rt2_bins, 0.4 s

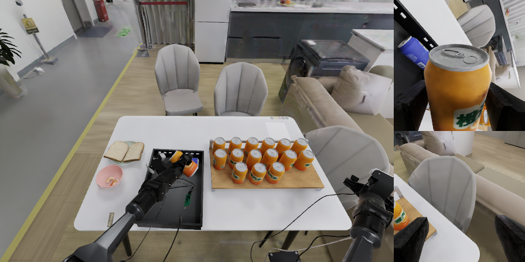R 247 -543 291, 61 -67 -44, -73 -69 4, 83. L 364 129 252, 81 -36 -46, 21 -56 80, 66. Camera -82 75 895, 70 0 -71, 1 -100 1

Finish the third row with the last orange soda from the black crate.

0 128 128 128 128 128 128 2 133 99 136 161 91 100 180
